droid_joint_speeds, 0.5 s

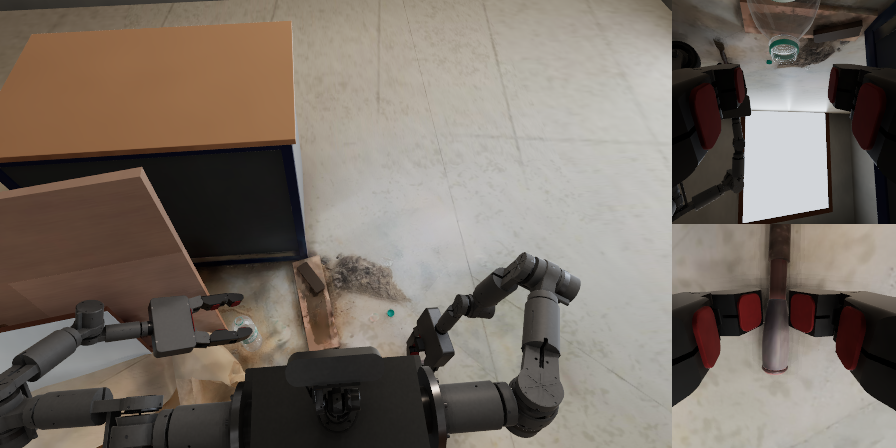R joints -16 64 107 81 -22 9 -101, 244 -310 18, -15 21 -97, 99 8 -13, 7. L joints -100 -7 143 -96 -158 48 -60, 382 299 301, 24 -83 -51, 97 25 5, 106. Camera -98 4 1619, 53 -3 -85, -7 -100 -1

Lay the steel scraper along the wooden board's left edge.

[0.02, 0.00, -0.01, 0.02, 0.00, -0.01, 0.00, 0.99, 0.00, 0.00, 0.00, 0.00, 0.00, 0.00, 0.00, 0.00]
